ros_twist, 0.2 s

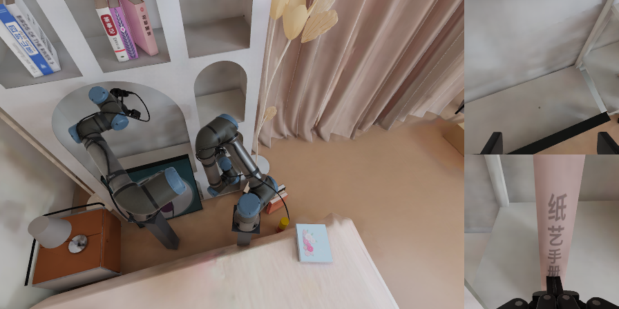R 498 -56 787, 76 31 -57, 38 -92 0, 0. L 373 375 1215, 46 1 -89, 2 -100 0, 88. Camera -476 -264 2142, 57 5 -82, 9 -100 0

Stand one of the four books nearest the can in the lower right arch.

right_twist: {linear: {x: 0.051, y: 0.020, z: -0.001}, angular: {x: 0.00, y: 0.00, z: 0.00}}
right_gripper: {position: 0.000}
left_twist: {linear: {x: 0.000, y: 0.000, z: 0.000}, angular: {x: 0.00, y: 0.00, z: 0.00}}
left_gripper: {position: 0.088}
